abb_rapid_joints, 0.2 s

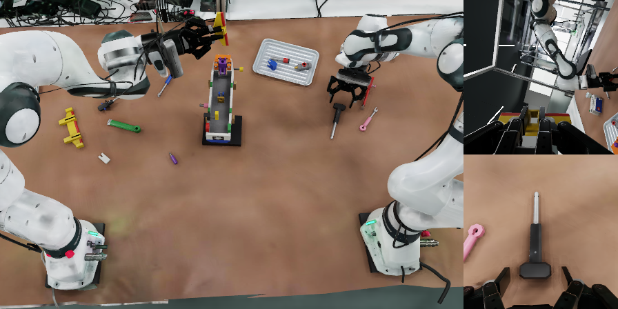R joints -26 41 31 -108 -10 118 -149, 506 -454 23, -44 17 -88, 35 94 0, 76. L joints -22 9 -9 -122 -123 117 -144, 516 24 419, 18 -98 8, -27 -13 -95, 20. Camera -271 20 1221, 43 -2 -90, -4 -100 0
T_ROB_R: MoveAbsJ [-26.3,40.8,31.1,-107.8,-9.7,118.0,-149.4], vmax, fine, tool0;
T_ROB_R: g_MoveTo 75.6;
T_ROB_L: MoveAbsJ [-22.0,9.4,-9.4,-122.4,-122.8,116.7,-144.2], vmax, fine, tool0;
T_ROB_L: g_MoveTo 19.6;

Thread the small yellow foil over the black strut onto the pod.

T_ROB_R: MoveAbsJ [-27.8,41.8,32.3,-108.5,-10.8,118.8,-148.6], vmax, fine, tool0;
T_ROB_R: g_MoveTo 76.4;
T_ROB_L: g_MoveTo 0.2;
